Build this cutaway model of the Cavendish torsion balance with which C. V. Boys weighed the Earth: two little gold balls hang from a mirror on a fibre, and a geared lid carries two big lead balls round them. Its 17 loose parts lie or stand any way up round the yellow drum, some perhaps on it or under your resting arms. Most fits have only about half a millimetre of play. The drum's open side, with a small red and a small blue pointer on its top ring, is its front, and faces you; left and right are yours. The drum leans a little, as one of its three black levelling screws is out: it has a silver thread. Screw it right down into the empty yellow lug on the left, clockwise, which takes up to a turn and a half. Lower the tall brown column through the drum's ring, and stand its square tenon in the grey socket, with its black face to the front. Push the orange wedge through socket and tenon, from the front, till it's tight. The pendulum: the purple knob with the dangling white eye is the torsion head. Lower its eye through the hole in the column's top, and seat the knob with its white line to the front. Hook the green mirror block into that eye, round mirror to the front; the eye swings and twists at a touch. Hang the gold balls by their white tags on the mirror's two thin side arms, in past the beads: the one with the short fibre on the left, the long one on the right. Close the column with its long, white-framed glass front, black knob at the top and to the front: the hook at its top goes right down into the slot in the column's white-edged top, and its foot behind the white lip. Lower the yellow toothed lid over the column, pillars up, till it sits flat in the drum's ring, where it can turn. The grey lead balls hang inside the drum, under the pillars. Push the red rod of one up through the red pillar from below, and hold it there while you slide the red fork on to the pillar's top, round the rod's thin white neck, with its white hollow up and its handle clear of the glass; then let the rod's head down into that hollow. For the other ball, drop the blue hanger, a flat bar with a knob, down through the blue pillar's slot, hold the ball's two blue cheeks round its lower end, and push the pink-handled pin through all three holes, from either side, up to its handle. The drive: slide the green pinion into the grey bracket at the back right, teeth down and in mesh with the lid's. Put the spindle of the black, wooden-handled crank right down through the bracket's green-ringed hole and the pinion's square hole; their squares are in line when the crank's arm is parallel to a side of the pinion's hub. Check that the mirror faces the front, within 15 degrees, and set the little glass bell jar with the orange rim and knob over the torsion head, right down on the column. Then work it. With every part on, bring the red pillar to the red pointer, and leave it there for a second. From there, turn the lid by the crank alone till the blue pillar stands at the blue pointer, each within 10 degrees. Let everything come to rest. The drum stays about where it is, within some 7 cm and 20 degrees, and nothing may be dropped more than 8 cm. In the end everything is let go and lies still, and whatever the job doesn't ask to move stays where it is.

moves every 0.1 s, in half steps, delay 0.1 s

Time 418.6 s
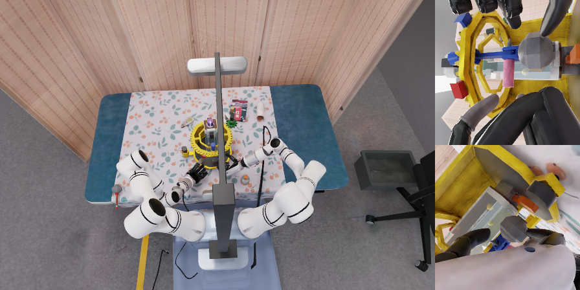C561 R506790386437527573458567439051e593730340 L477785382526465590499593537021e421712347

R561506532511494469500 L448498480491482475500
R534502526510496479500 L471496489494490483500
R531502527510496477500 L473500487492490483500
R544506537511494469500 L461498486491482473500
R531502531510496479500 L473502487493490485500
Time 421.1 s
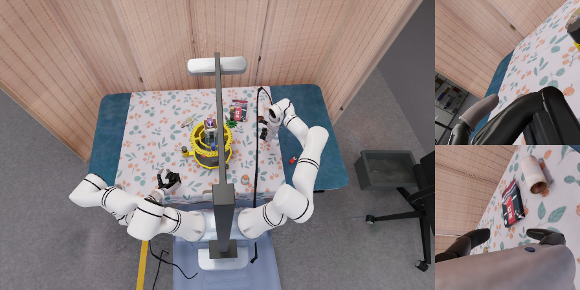C561 R559778433461540583550585483051e588697359 L433782369450511586562574527021e391702320

R539470548516492480500 L467494491494488483500
R535466548516492480500 L467494491494488483500
R533460548516492480500 L465496490494486481500
R533458548516492482500 L465496490496488481500
R531460547516490482500 L465494490496488483500
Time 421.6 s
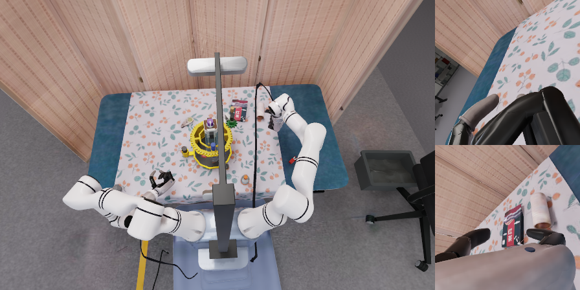C561 R569768446461534586566575500051e586693360 L424781367442529576572562532021e389698317

R533458550516490480500 L465494490494486483500
R529458547516492480500 L467494491494488483500
R525454545516490482500 L465496490494488481500
R521450546516488482500 L463496490494486481500
R522450544518490482500 L467494491494488483500
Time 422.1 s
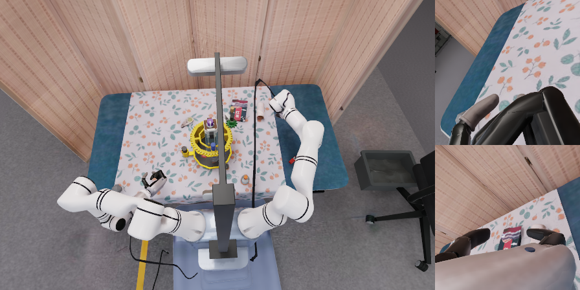C561 R576757458459529587577562516051e584690361 L415780364439545565578550538021e388694314

R518450542518488482500e500500500 L467494491494488483500
R518446542516486482500 L463494490494486481500
R514450540516488486500 L465496490494488483500
R510446539516488486500 L467494491494488483500
R508442539516486482500 L463494490494486481500
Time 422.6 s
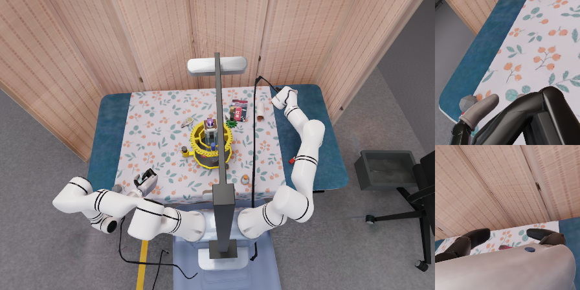C561 R580744468453523585582547532051e584688361 L406779362441561554581538545021e387690312

R506446535516488484500 L465494492494488483500
R503446532516486484500 L465496490494488483500
R501444530516484484500 L467494491494488483500
R501448528514486485500 L469496491495488485500
R500472516507492491500 L480496496497494492500
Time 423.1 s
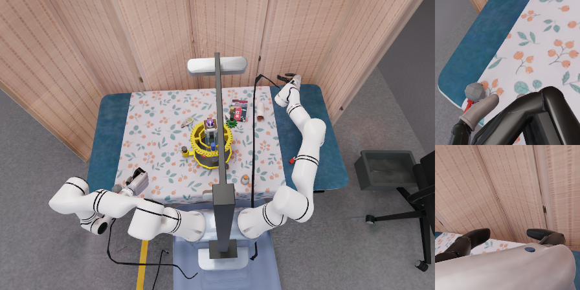C561 R581730477446518582583530548051e585686360 L397778360447573542580527553021e387687311

R499476512507494493500 L484498494497496494500
R497472512507492491500 L484498496497494492500
R495472512507492491500 L484498496497494492500
R495480510505494492500 L484498494499496494500
R493484507505494494500 L488498495498498496500
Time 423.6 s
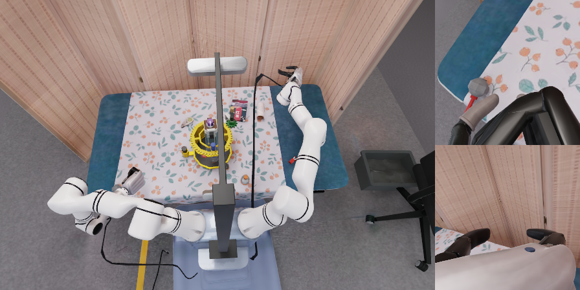C561 R581725479443517580582523553051e585685360 L393778359451578538579522557021e387686310

R495484508505494494500 L490498495498498496500
R497486506505496494500 L490498499498496496500
R499488506503496494500 L490498497
R497486506502494496500 L488498497498496498500
R500488504 L492500497
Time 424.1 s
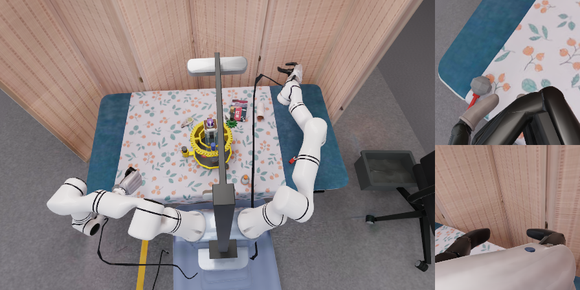C561 R580721481440517578580518557051e585684360 L392778358453581535578520559021e387686310

R500496502 L496500500
hold
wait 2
R491472509507492491500 L481498494495494489500
R482444518514482483500 L463496488492486479500
R484446516514484485500 L465494492496488483500
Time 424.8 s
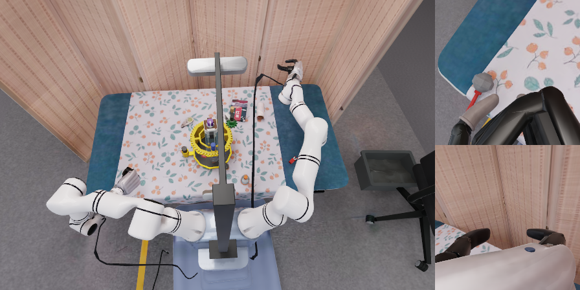C561 R578715483436517575577510563051e586683360 L388778357458586529576516563021e386685309

R483450512514484485500 L467496491494488483500
R475442509514480483500 L461496490492484477500
R479454506511484487500 L469494493496488483500
R477456504512482485500 L469494491494488483500
R468450503512478481500 L461496488490484477500
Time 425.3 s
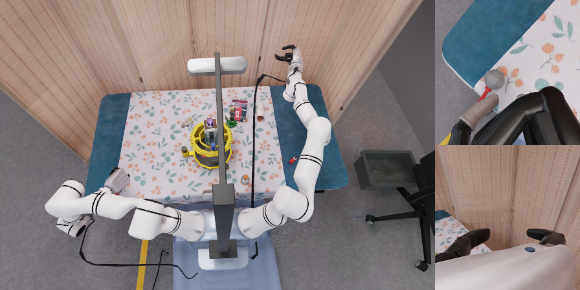C561 R572703485427517566566494575051e587680358 L379777354473594519570506571021e386685308

R474456501509484487500 L467496493495488485500
R470458495509482487500 L469496493495488485500
R463452492512478481500 L463498488491484475500
R471464493509484487500 L467496493493488485500
R465470488509482487500 L488500497
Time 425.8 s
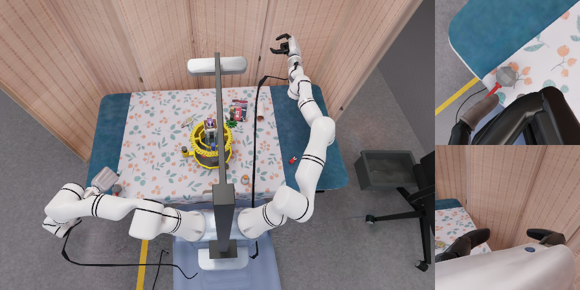C561 R564691484419521555551478583051e589677357 L370776352487599510560500580021e386686306

R453462483512476483500
R463466486507482489500
R464474482507482487500
R452472475510476481500
R460478480507482487500
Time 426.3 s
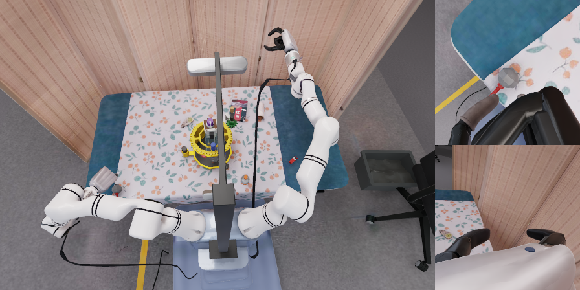C561 R553683479414529541530465589051e591674355 L370776352487599510560500580022e385687306

R462482476505482486500
R449482467508476481500
R459486474508482485500
R459492470505482486500
R454494461506478483500
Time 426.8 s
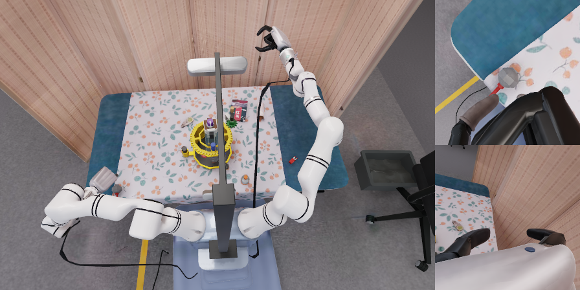C561 R542680473412538529511458590051e592671353 L370776352487599509560500580022e385687306

R459494468506482484500
R463502468504484484500
R454504459506478481500
R460506464506482484500
R462510462504482484500
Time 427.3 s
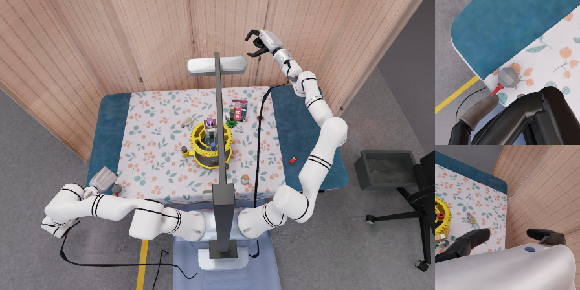C561 R531680463415550515488453588051e594668351 L370776352487599509560500580022e385687306

R458516455504480480500
R462514462504482482500
R464520460504482482500
R465528454506482479500
R468526458504484482500
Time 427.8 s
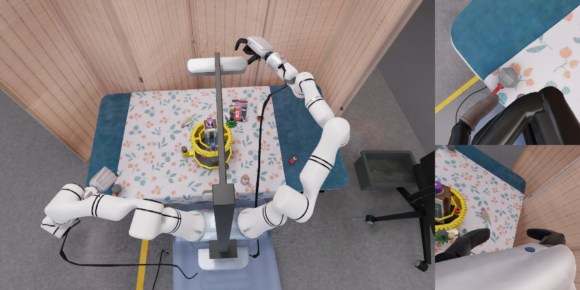C561 R521685452423564505466453582052e594666350 L370776352487599509560500580022e385687306

R470528461504484484500
R470538457506482479500
R472534459504482482500
R478534462504484482500
R478546460504484476500
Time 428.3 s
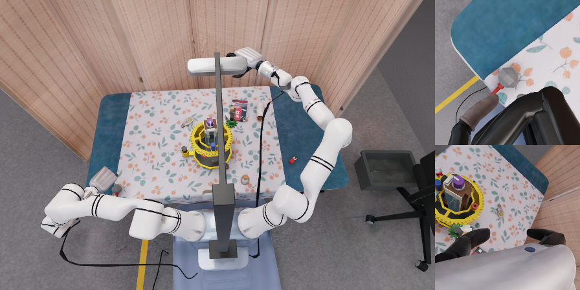C561 R514692443434575497448457574052e595665349 L370776352487599509560500580022e385687306

R480544462502486480500
R485544466504486480500e504506500
R488554465507484475500e504508502
R487548469506486481500
R489548471506486481500
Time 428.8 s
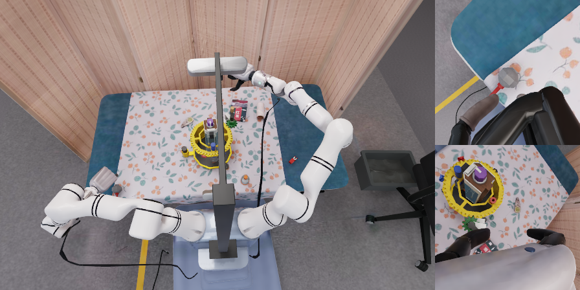C561 R510704433451587493431466564052e595666349 L370776352487599509560500580022e385687306

R495560473509486475500
R496552477506488481500
R500552482506488481500
R506564484509488473500
R504552484506490479500
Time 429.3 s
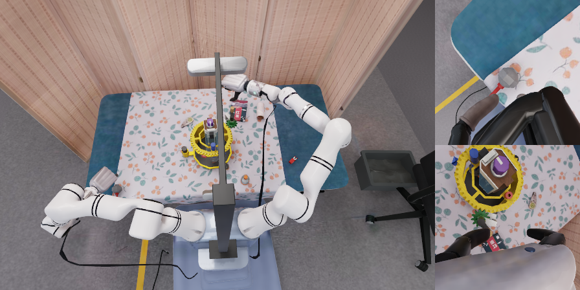C561 R510718429471595496418477553052e595667350 L370776352487599509560500580022e385687306

R509550493508490479500
R516560502513490473500
R510546497508494481500
R510536505510494485500
R517536514514494481500
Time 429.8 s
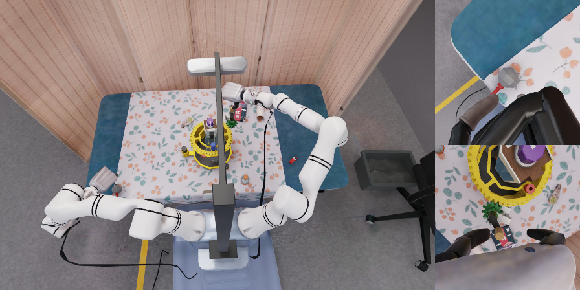C561 R512729428488599504411488545052e593667351 L370776352487599509560500580022e385687306

R517538512510494481500
R509522507505496488500
R507516509505498490500
R511516513507498489500
R511516513507498491500
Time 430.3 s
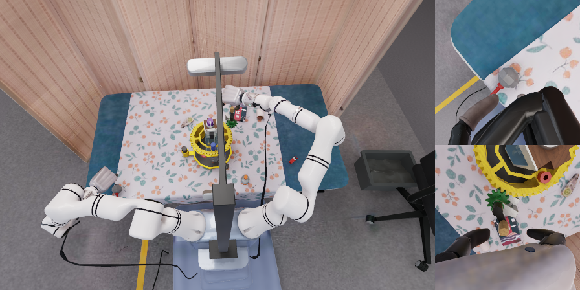C561 R515735431499600509409495541052e591668353 L370776352487599509560500580022e385687306

R509512513507498493500
R509512511505498492500
R511512511505500492500
R509512509505500492500
R507510509505498494500
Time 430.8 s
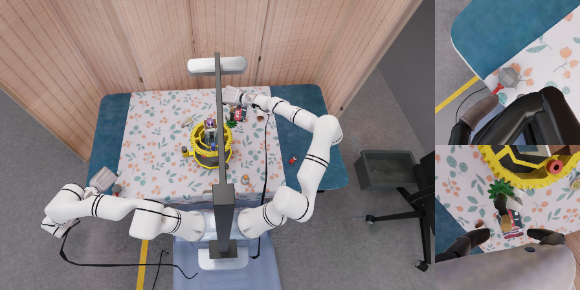C561 R517738434506599515408499540052e590669354 L370776352487599509560500580022e385687306

R502506504
hold
hold
hold
R502514502500500498480
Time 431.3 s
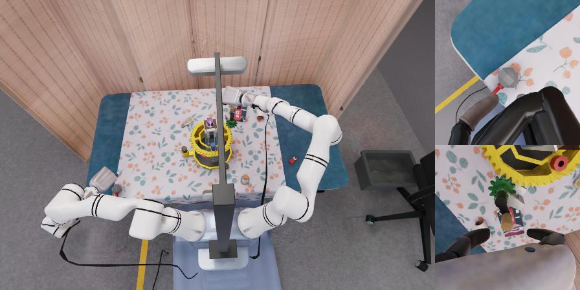C561 R517739434507598516408500539052e590671354 L370776352487599509560500580022e385687306

R502526504500500498480
R504530504500500500492
R506524505
R504514504
R502512504
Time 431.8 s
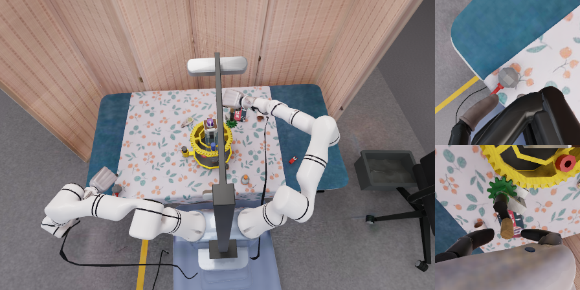C561 R517744435507598516408500539037e590674356 L370776352487599509560500580022e385687306

R502512504
R504514502
R504514504
R502510504
R502504502
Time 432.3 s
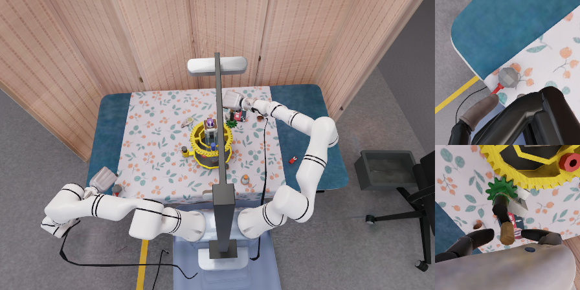C561 R518748435507598516408500539037e591677356 L370776352487599509560500580022e385687306

hold
hold
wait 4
R500500500500500500465
R500500500500500500465
R500500500500500500487
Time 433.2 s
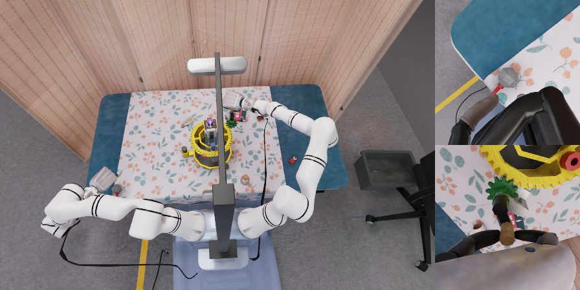C561 R518748436507598516408500539017e591677356 L370776352487599509560500580022e385687306

R500500500500500500487
R500500500500500500487
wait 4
R508500499500500500505
R516500498
R525500491
R530500485
R524500478
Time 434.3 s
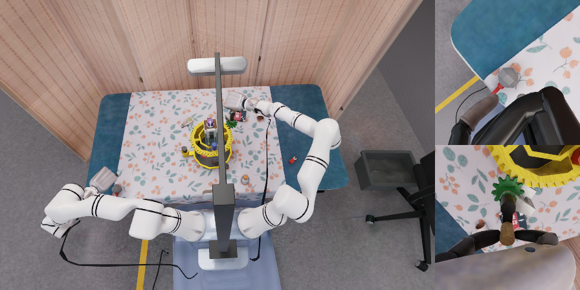C561 R522748434507598516408500539017e594677354 L370776352487599509560500580022e385687306

R521500472
R513500467
R506500466
R497500468
R492500465
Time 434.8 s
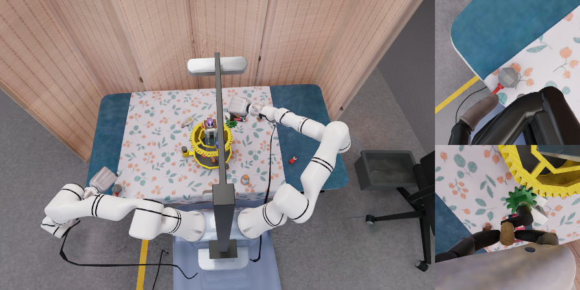C561 R525747427507598517408500539017e598675350 L370776352487599509560500580022e385687306

R483502468
R477502473
R470502481
R465502484
R464502496
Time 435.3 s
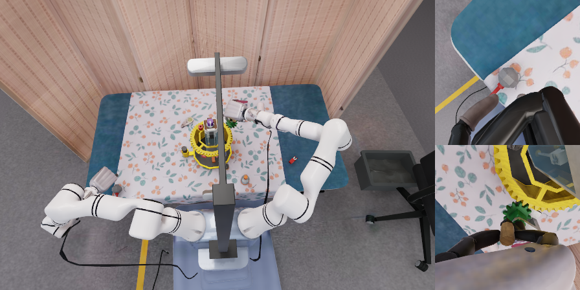C561 R518748421507598517408500539017e595670351 L370776352487599509560500580022e385687306

R466502502
R469500511
R472500517
R477502524
R483502528
